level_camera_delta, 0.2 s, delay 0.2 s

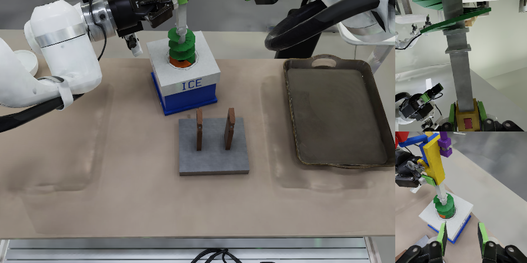R 131 454 622, -60 62 50, 63 -2 78, 47. L -33 503 666, 94 -11 33, -33 -1 94, 31. Camera 858, 1 86 51, 100 -2 0

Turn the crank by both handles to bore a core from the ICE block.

R484404536506505507501 L500500500500500500469
